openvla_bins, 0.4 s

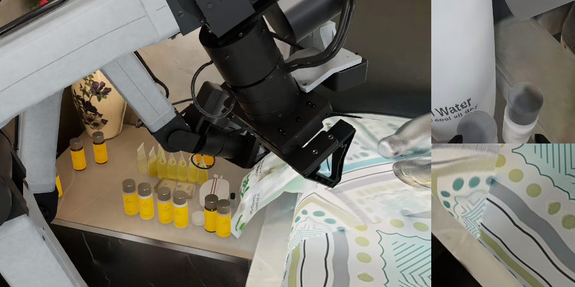R 94 10 550, 44 58 68, 52 46 -72, 98. L 87 10 1013, 65 11 75, 69 35 -64, 35. Camera 615, 0 -85 -53

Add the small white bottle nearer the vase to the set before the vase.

128 128 128 128 128 128 255 132 130 133 128 128 128 91
